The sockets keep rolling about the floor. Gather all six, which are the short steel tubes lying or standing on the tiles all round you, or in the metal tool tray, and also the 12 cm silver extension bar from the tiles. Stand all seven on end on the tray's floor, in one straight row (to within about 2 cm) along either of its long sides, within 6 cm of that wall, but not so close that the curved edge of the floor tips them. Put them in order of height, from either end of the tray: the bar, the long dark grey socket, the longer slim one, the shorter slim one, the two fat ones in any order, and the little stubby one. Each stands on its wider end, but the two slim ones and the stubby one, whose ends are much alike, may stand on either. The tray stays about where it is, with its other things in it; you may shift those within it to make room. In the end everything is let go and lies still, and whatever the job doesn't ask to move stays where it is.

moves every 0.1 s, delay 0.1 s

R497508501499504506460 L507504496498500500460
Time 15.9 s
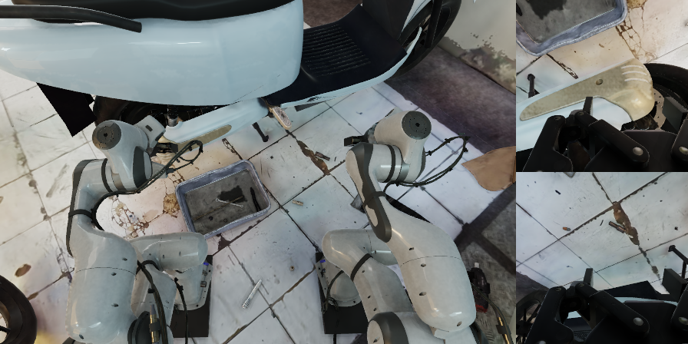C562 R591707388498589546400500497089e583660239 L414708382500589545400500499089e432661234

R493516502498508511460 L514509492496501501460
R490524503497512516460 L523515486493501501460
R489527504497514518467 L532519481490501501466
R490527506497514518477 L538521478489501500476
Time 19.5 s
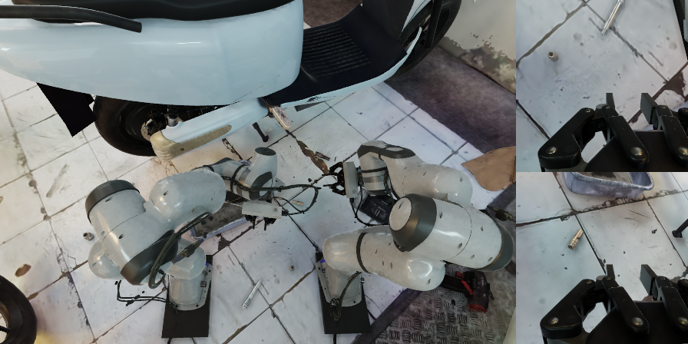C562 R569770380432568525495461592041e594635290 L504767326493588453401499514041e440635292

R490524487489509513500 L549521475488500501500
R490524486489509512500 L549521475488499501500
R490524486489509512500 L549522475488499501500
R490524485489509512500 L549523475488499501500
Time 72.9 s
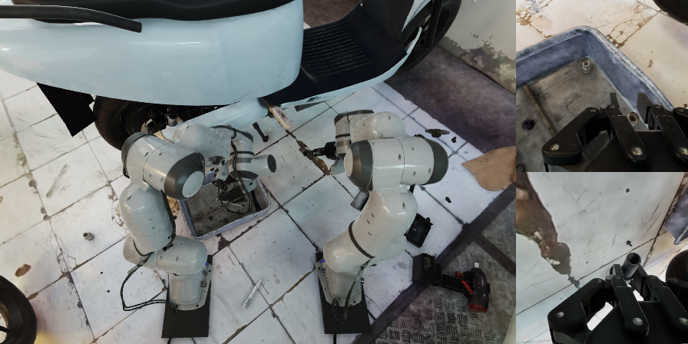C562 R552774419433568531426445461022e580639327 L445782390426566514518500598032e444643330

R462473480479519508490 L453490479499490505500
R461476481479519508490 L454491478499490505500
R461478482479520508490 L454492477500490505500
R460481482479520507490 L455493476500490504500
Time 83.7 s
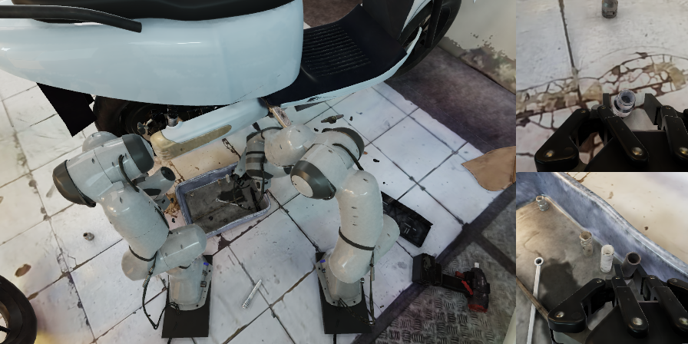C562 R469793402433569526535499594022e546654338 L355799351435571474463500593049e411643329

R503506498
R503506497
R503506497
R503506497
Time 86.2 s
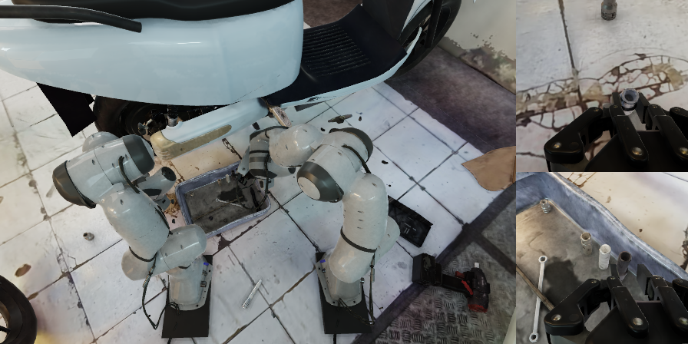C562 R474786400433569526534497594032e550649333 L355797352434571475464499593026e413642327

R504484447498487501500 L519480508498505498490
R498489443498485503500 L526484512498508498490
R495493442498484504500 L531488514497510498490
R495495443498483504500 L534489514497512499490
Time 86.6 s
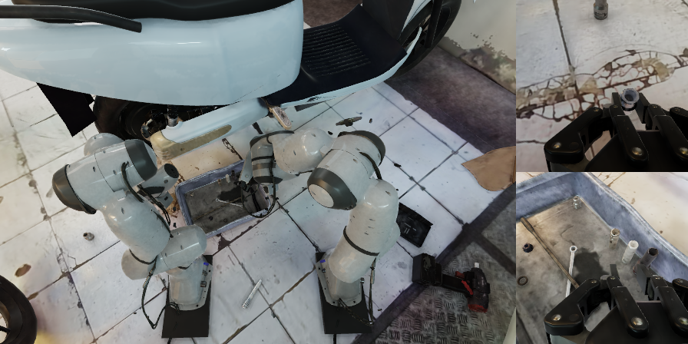C562 R474783386429569517521498598032e554644328 L361793356433572480470499596026e416640323

R495495444498482503500 L535489513497512499490
R495494444498482503500 L535486510498512499490
R495492444498481504500 L535483508499512499490
R495491443498481504500 L534480507499511500490
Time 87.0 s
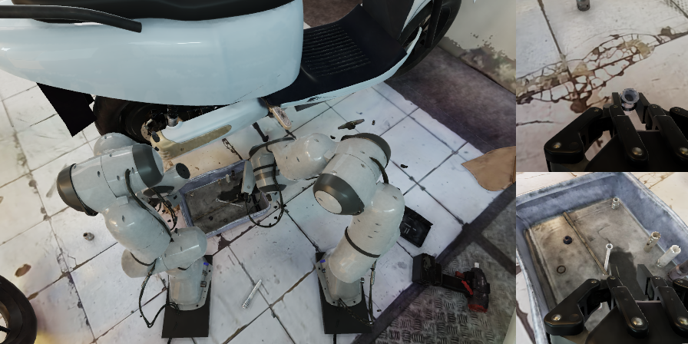C562 R472782371426567504504499600032e556642324 L372791361432572489484500599026e421638319

R496490443497481504500 L533478507499511501490
R498490442497481504500 L533478508499511501490
R500490442497481504500 L534478508499511501490
R502491442497482504500 L534479509499511502490
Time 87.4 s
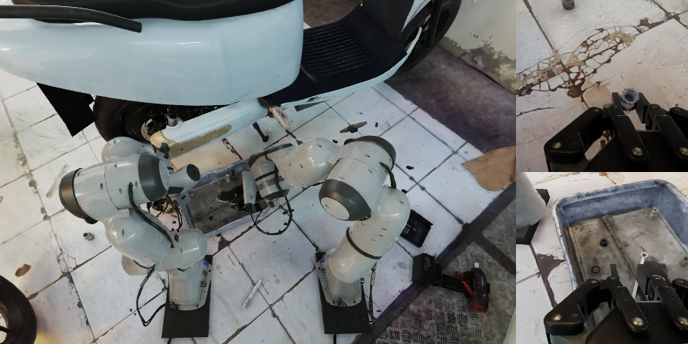C562 R471781356424564489486499599032e558640320 L382786365430572498495499600026e426636312

R504492442497482503500 L533480509498510502490
R507494442497482503500 L533481510498510503490
R509495442497482504500 L533482511498510503490
R512497443497482504500 L534483512498510503490
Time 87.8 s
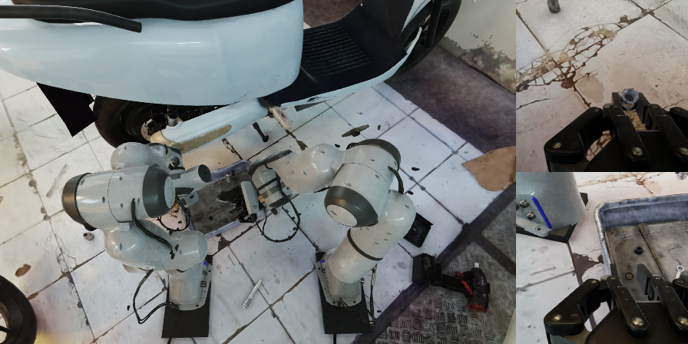C562 R472780341425561475469501595032e560639317 L391781369428569505506499600026e430635306

R514500444498482503500 L534484512497510503490
R516504446498482503500 L535487513497510502490
R517507446498482502500 L535490514497510502490
R519510448499483502500 L536494516497510502490
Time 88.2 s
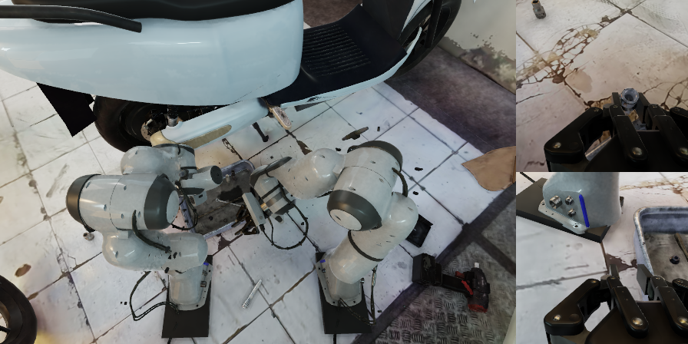C562 R475781329428559464456501590032e560638315 L400778373427567512516500599026e432634303

R521514450499484501500 L536498518497510502490
R522516451499484501500 L537504519497510501490
R523517451498484500500 L537510520496510500490
R525516451498484500500 L537517519495510500490
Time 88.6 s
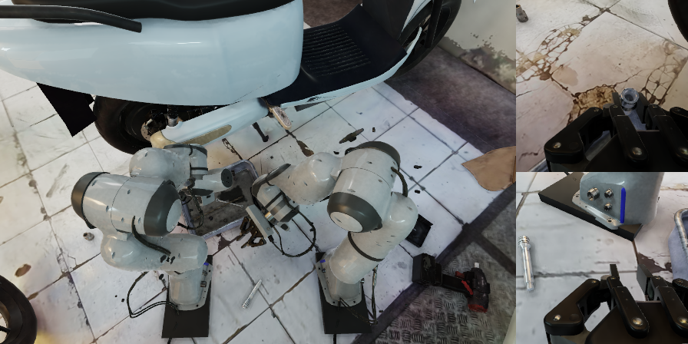C562 R481785316433559454444500583032e559639314 L410776377428566521527500596026e434634303

R526514451499484500500 L536522520495510500490
R527510451499484499500 L536525520495512499490
R528506452500484499500 L537527519496512498490
R521502464499488499500 L528523515497509498490
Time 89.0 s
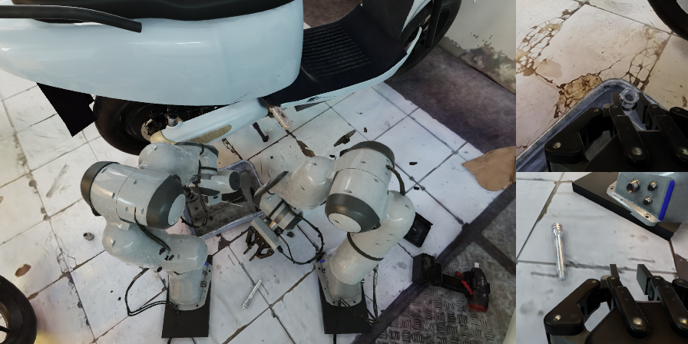C562 R490789302441560445431499573032e558639314 L420780382430566528540503592026e436635309

R520499467500489499500 L528522510498510496490
R520496470500490499500 L526521506498510495490
R520495470500490499500 L526519504498511494490
R516494477500492499500 L521516502498508495490
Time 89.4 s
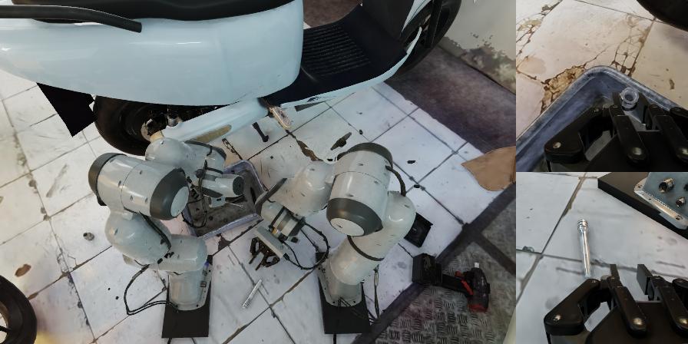C562 R496791294447561441426500567032e558639312 L425784385435567535550503587026e437636314

R513495479500493500500 L516517500498506495490
R511497481500494500500 L511518499498504495490
R511499482500494500500 L509519499498504495490
R510499483500495499500 L508519499498503496490
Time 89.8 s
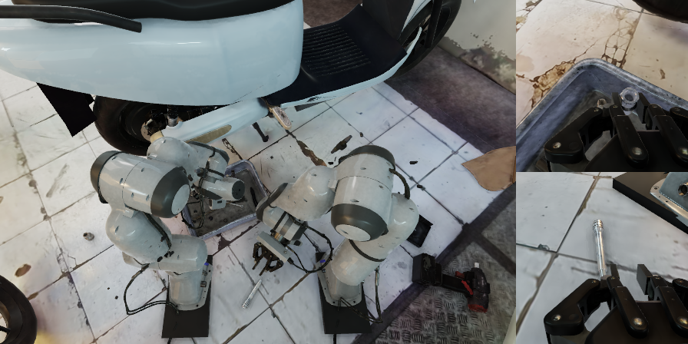C562 R499791290450561439422499563032e558638310 L428786385438568540555501583026e437637316

R508499484500496499500 L506519499498502496490
R507500485500496499500 L505519499497502496490
R506500486500496500500 L505519499497502496490
R506500487500497500500 L505518499497501495490
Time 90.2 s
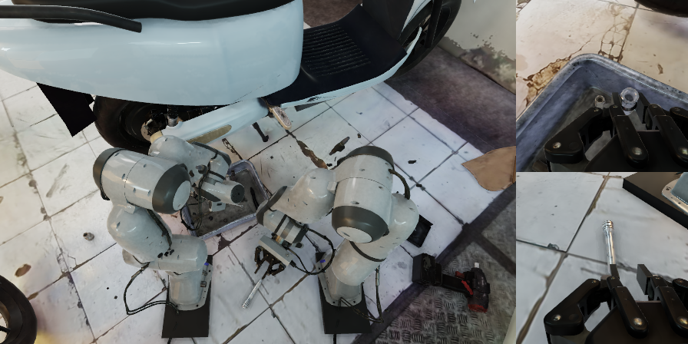C562 R500791287452561437420500560032e558638310 L429788385440568542558501582026e437637318

R505500490 L504516499497500496490
R503500492 L503514499497499496490
R502499494 L503512500497499496490
R501499494 L503511500497499496490
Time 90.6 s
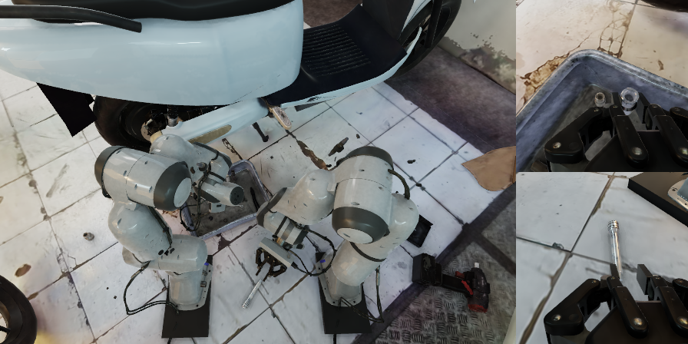C562 R501791286453561437419500559032e558638309 L429789385441568543559500581026e437638319

R501499494 L503510501497499496490
R501499494 L504510500497499496490
R501499495 L503509501498499497490
R501499497 L502507502
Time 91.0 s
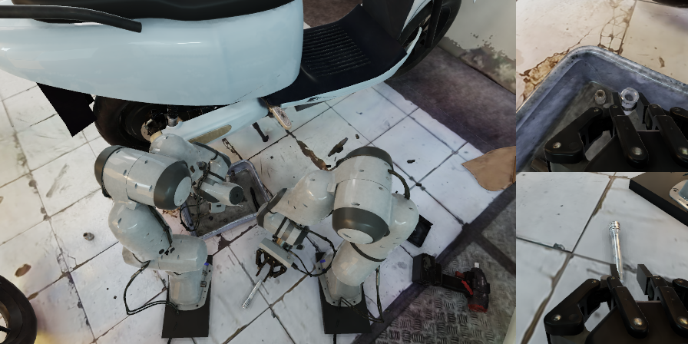C562 R502791285453561436419500559032e558638309 L429791384442570542559500581026e437638320

L501505503
L501503502
hold
hold
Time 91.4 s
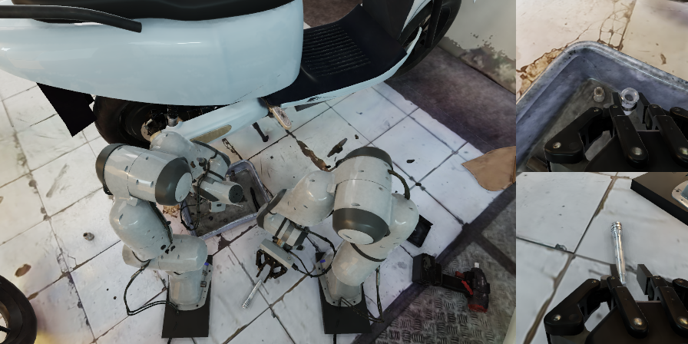C562 R502791284454561436419500559032e558638309 L430793385443571541558500581026e437639322

hold
L500498500
L500498500
L500498500
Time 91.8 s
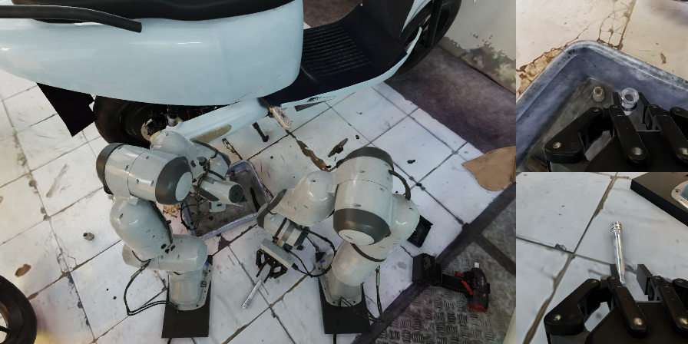C562 R502791285454561436419500559032e558638309 L430793385443571541558500581026e437639322

L500498500
L500498500
L500498500
L500498500
L500498500
L500498500
L500498500
L500498500
L500498500
R495502493500499500515 L500498499
R491505487500499500515
R486508482500498500511
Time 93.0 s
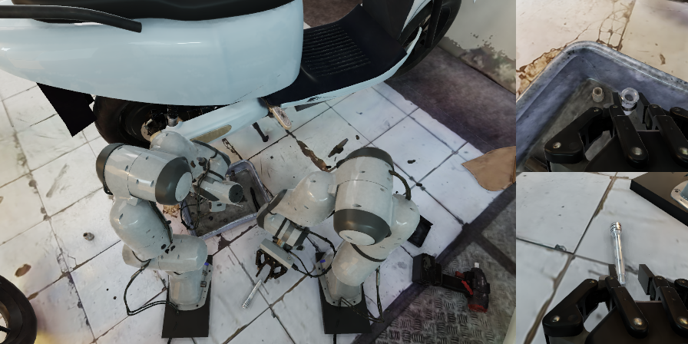C562 R502791284453561436419500559040e558638308 L430792385443571541558500581026e437639322

R484512480
R482515480 L500503498
R484518482 L500507498
R488519488502498499500 L500507498
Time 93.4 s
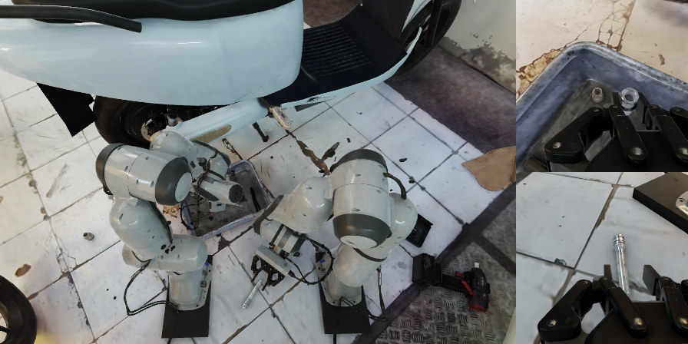C562 R498791277453560435419500559047e556638308 L430792385443571541558500581026e437639322

R491520493502498499500 L499511498
R492522496503498499500 L499515497
R493523498503498499500 L499517498
R494523498503498499500 L498517498
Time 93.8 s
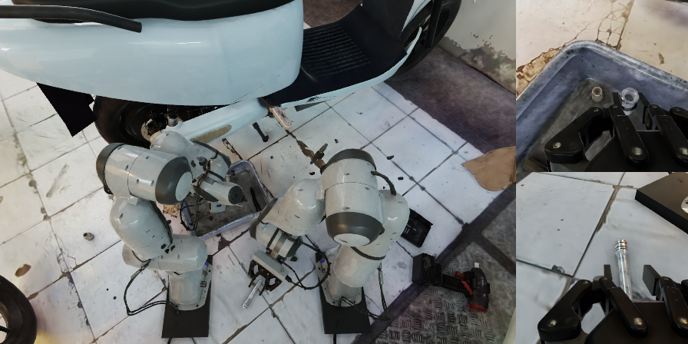C562 R495793274454560435419501558047e551641309 L430793385444571542559499581026e437639323

R495521498502498499500 L498515499
R495521498 L498514501
R495521498503498499500 L498514503
R495521498503499499500 L498514504
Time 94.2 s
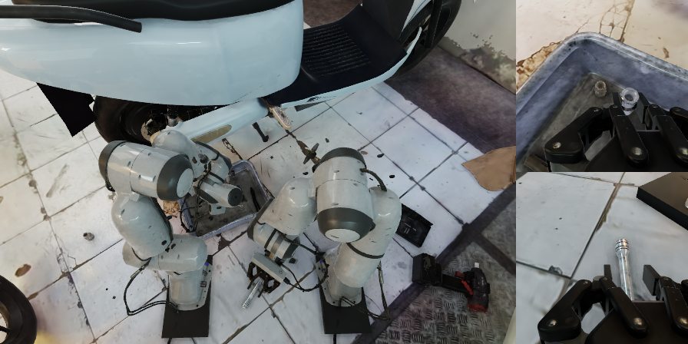C562 R494796272454560434419501558047e548642312 L430795384444572542559499581026e437640325

R497519499503498499500 L498512505
R498516501503498499500 L498510505
R499514503503498499500 L498509505
R499513503503499499500 L498508505
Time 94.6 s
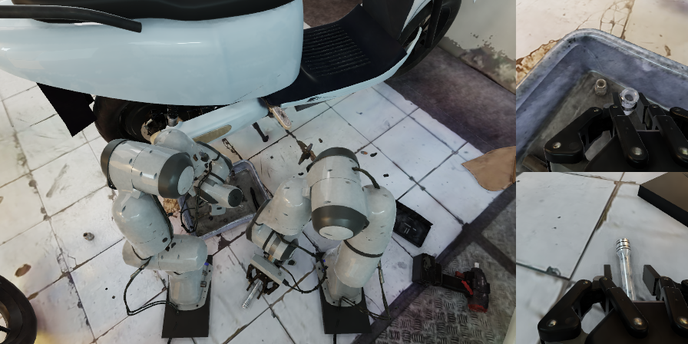C562 R494797271454560434419501558047e545644313 L430797384444572542559499581026e437641327

R499512503503499499500 L498508505
R499512503503499499500 L499507504
R499511502 L499506502
R499508501 L500504501
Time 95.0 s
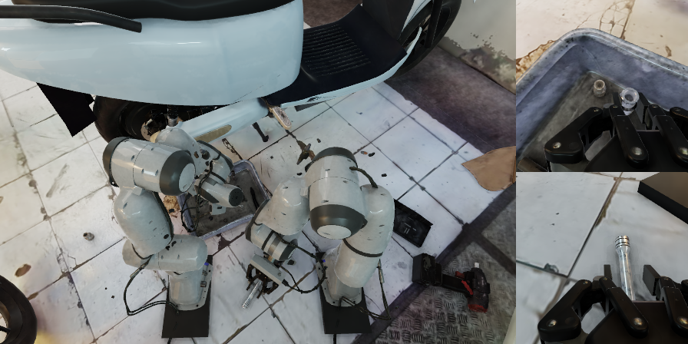C562 R493799272455561435418500558047e544645314 L429798385443571541558500581026e437642329

R500505501
R500502501
L501501498
R500498502 L501501498
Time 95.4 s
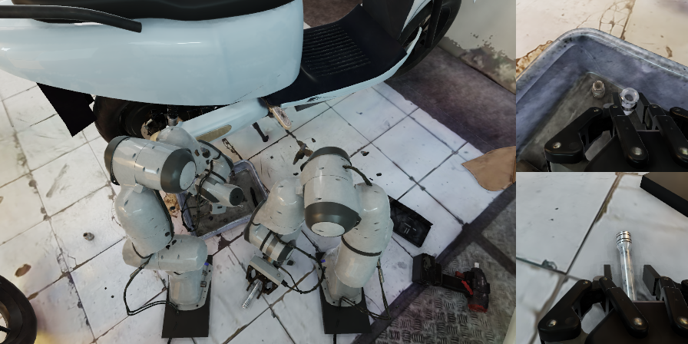C562 R493801271455562435418501557047e542646315 L429798385443571541558500581026e438642330

R500498502 L501501498
R500498502 L501501498
R500498502 L501501498
R500498502 L501501498
R500498501 L501501498
R500498501 L501501498
R500498500 L501501498
R500498500 L501501498
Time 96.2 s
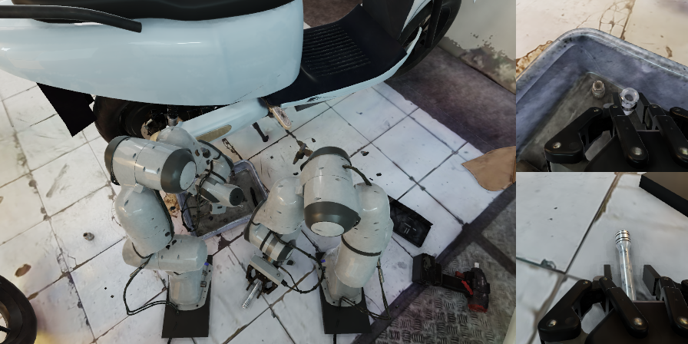C562 R493801272455562436418500557047e542646315 L429798385442571541558500581026e438642330

R500498500 L501501498
R501498500 L501501498
R501499500 L501501498
R502499499 L501501498
R502499499 L501501498
R502499499 L501501498
R502499499 L501501498
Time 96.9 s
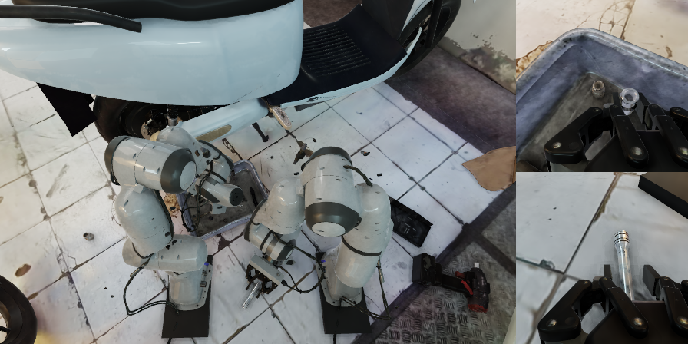C562 R493801272455562436418500557047e542646315 L429798385443571541558500581026e438642330

L501501498
L501501498
L501501498
L501501498
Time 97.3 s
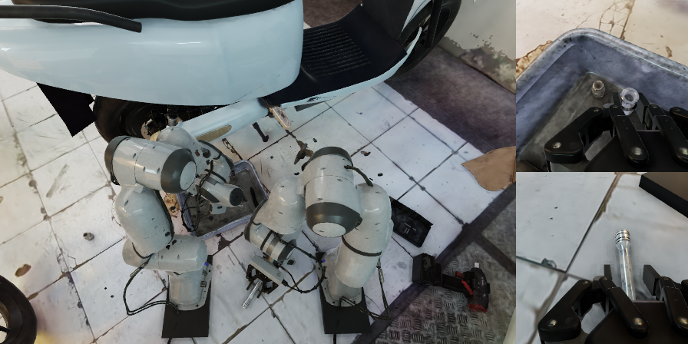C562 R494801272455562436418500557047e543646315 L429798385443571541558500581026e438642330

L501501498
R499499499499500500460 L501501498499500500514
R499499499499500500460 L501501498499500500507
R499499499499500500460 L501501498499500500507
R499499499499500500468
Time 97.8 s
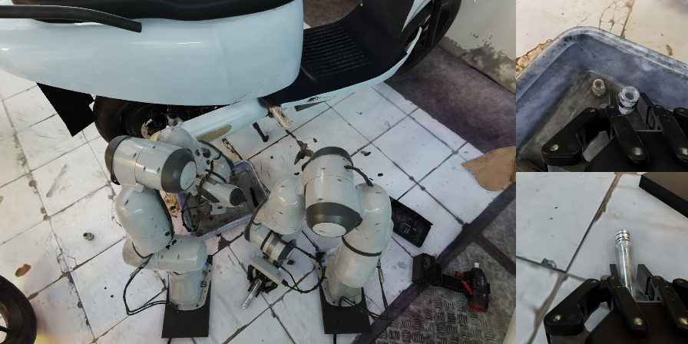C562 R494801272455562436418500557027e543646315 L430799385443571541558500581033e438643331

R499500499499500500479 L499497502
R499500499499500500486 L499496503
R499500499499500500486 L499495503
R499500499500500500486 L499495503
L499496503
L498496502
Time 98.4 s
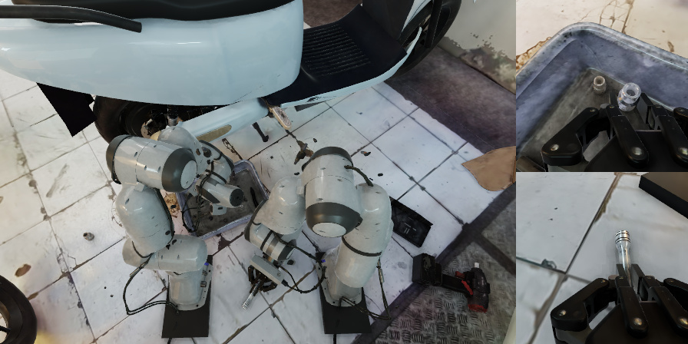C562 R493800272455562436418500557015e543646315 L430800384443571541559501581033e438643331

L498496501
L498497500
R498500500 L499494498
R497500500 L501492497500500500500
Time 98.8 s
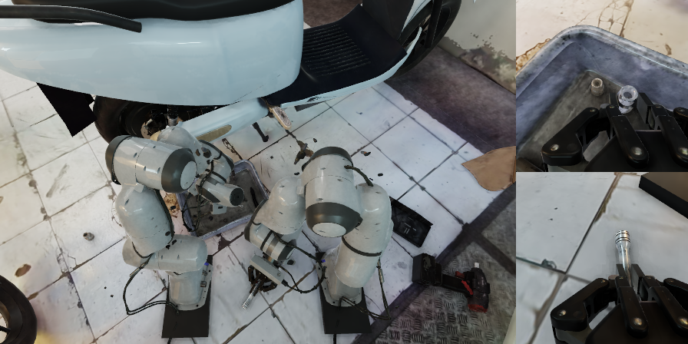C562 R493800272455562436418500557015e543646315 L430799385443571541558500581033e438642331

R497500500 L504489494
R497500500 L507486491
R498501500 L511481487
R498501500 L514476485
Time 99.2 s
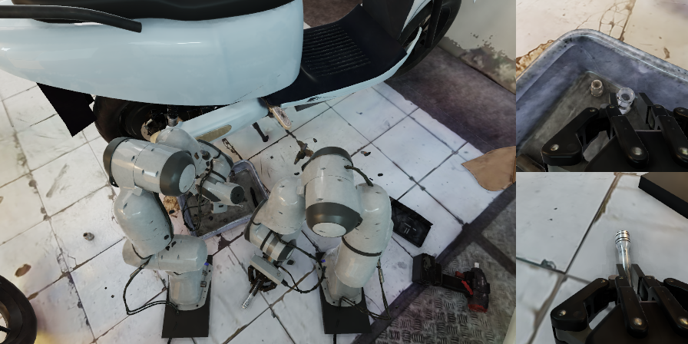C562 R493800272455562436418500557015e543646315 L431796385442571540556499583033e438641326

L504467487501497505500
R499501500 L492459489503492509500
R500495502 L478462494504489512500
R502490503 L469467498504489514500
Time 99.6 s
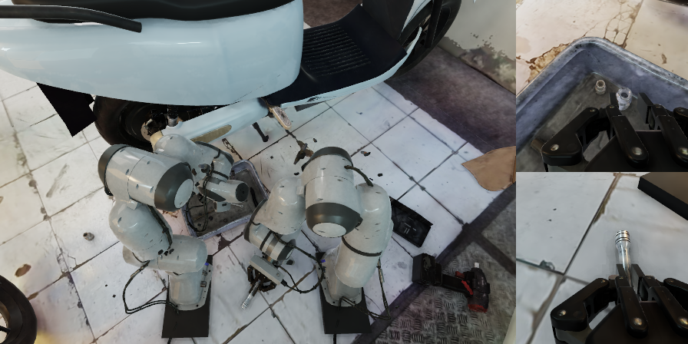C562 R493800272455562436418500558015e543646315 L432789383438569537551500586033e439638319

R501483510502499502490 L464476498503489513500
R500478516504498503490 L461483497502490511500
R497476528507496507490 L460488496502490508500
R494476539510494509490 L457490495502490507500
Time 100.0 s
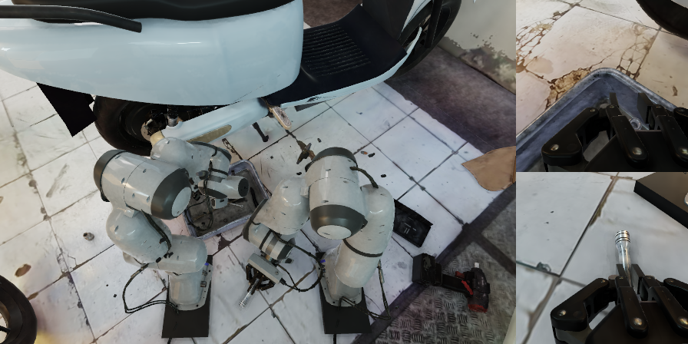C562 R491798274454562436418498557015e545644313 L423781382427561531541501591033e438637315

R496481536509495508490 L465493495501492505500
R493485540510495509490 L465494493501493504500
R491488542512494510490 L464494492501494503500
R488490544513493511490 L461493492502494503500
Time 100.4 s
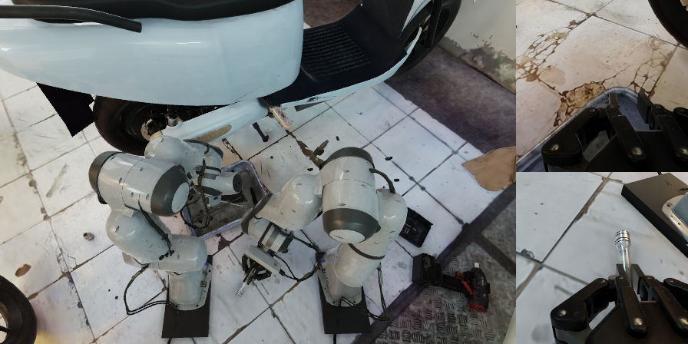C562 R487792284452563439415485551015e552640311 L412780381423559523530502595033e436637315

R484490548515492512490 L458494491502495502500
R483489551517492512490 L458495490502496501500
R484490549517492512490 L461497490501496500500
R485488549517492512490 L463500489501496498500
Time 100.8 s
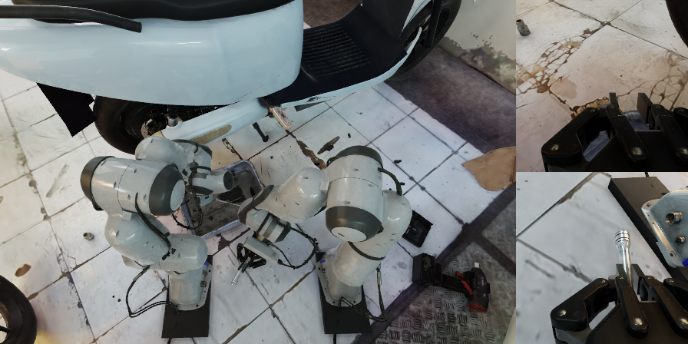C562 R481789294449564443415471544015e555639311 L401779378421558519524502597033e434636313

R486487550518491511490 L463502488501496498500
R488488548517492510490 L465503488501497498500
R488486549518492510490 L465504487501497498500
R488485550519492510490 L465505487501497497500
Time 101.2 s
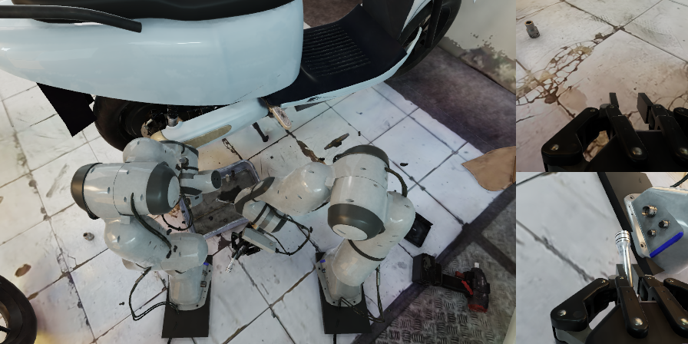C562 R475784306445565448416456532015e557639311 L391779375421559514518501598033e431635311

R490486546519492509490 L469506487501497497500
R491486548520492509490 L468507486501497497500
R493485550521491510490 L467508486501496497500
R496488544518492508490 L472507487501497497500
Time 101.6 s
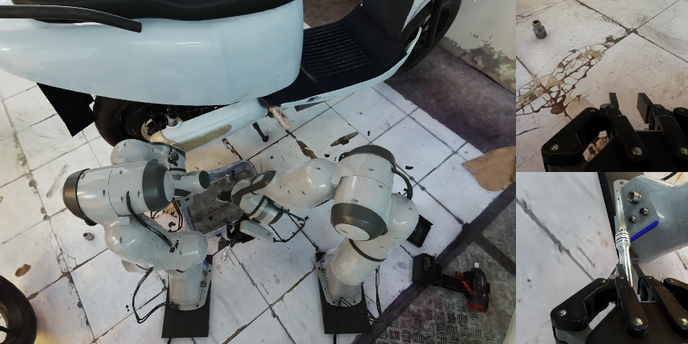C562 R469779317442567454420443518015e559638311 L381780371422562511514500599033e428635310

R498488547519492508490 L472509487500497497500
R499488550522492508490 L470510486500497497500
R500491544519493507490 L475510488500498497500
R502490547521493507490 L473512486500497497500
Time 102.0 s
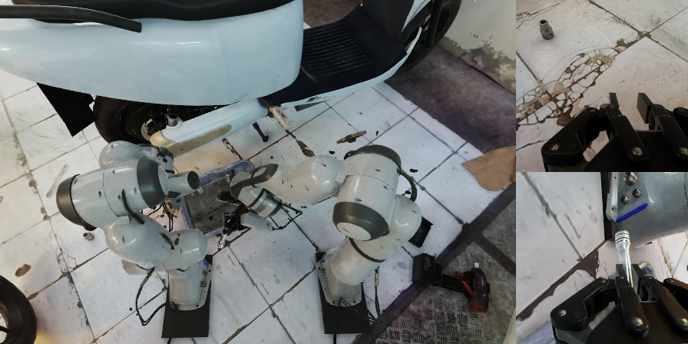C562 R466775328439569461425434503015e561637310 L373782368424564508509499600033e425635310

R503490550523492507490 L471513485499497497500
R505493542519493505490 L477512489499498497500
R506493545520493505490 L475514488499497497500
R507493548522492505490 L473515489499497497500
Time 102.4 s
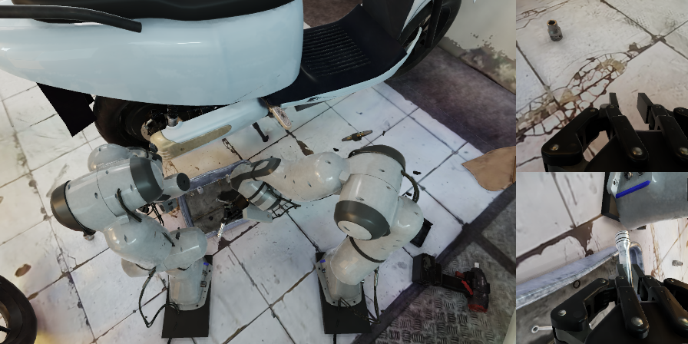C562 R464772338436570468430430487015e562637311 L366783363425566505505498600033e422635309

R509494554526491506490 L468515488499496497500
R511495558528490506490 L464516487499495497500
R514499559529490505490 L463516486499494497500
R515502559529491504490 L463516486499494497500
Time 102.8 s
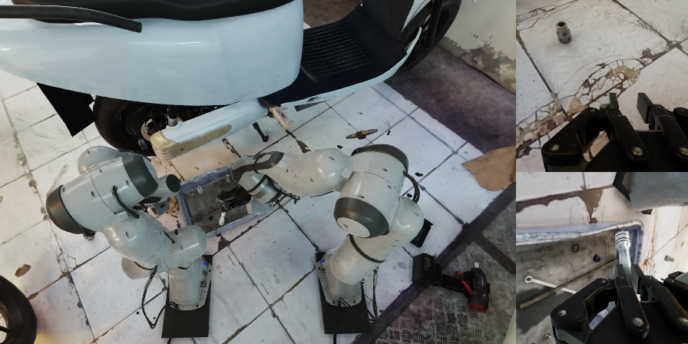C562 R465769350433571478437430465015e563637311 L358785358427568501500498600033e419636310

R517506558529491503490 L463515485498493497500
R518511558529491502490 L463514484498493497500
R520515558528491500490 L463512483498493498500
R521518558528491499490 L463510482497493498500
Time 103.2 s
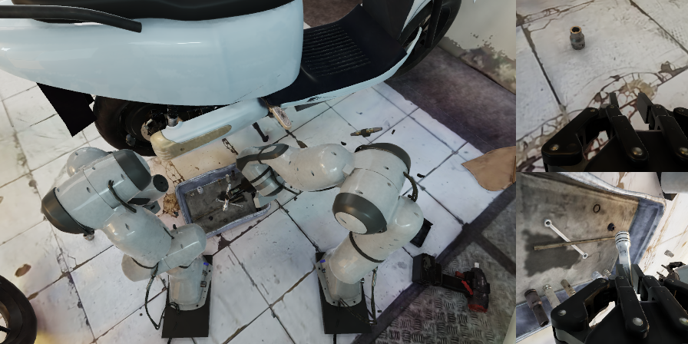C562 R468768364431571490446439442015e563637313 L348786353429570495490497599033e415637311

R521518559528491497490 L463508481497493498500
R522518560528491495490 L463506480497492498500
R517515547521493495490 L472506485497495498500
R518515547521493494490 L473505483497494499500
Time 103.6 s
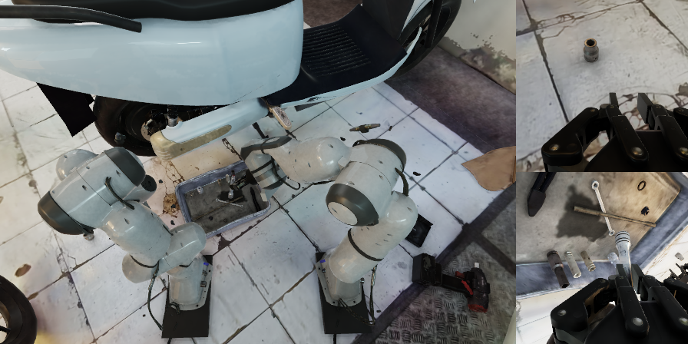C562 R472771378431572501452455425015e561639318 L338786347430571488481497598033e412637312

R520515550523492493490 L473503481497493499500
R518513543519494493490 L478504484497495499500
R519514544519494492490 L477503483497494499500
R519514543518494491490 L478502483497494499500
